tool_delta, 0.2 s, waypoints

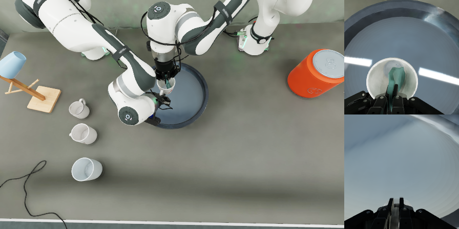R -87 793 390, 23 78 58, -92 -2 38, 13. L -62 716 429, -1 100 -6, 98 2 20, 7. Camera 936, -5 94 34, 100 5 0

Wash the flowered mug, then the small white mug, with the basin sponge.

R500500500500500500487 L497503499500500552493
